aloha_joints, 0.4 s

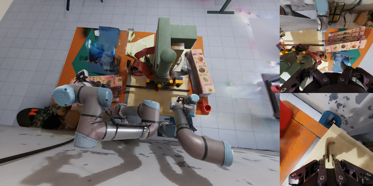R joints -99 -85 -146 -40 90 -44, 283 -419 23, 0 -1 -100, -59 81 0, 24. L joints -2 -49 -78 -142 61 89, 265 289 572, 50 -1 -87, 1 100 0, 87. Camera 46 -2 1182, 28 6 -96, 9 -100 -3
[-0.035, -0.850, -1.364, -2.483, 1.063, 1.552, 0.99, -1.723, -1.475, -2.547, -0.702, 1.564, -0.769, 0.27]

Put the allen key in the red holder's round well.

[-0.035, -0.850, -1.364, -2.483, 1.063, 1.552, 0.99, -1.724, -1.476, -2.547, -0.702, 1.563, -0.770, 0.00]
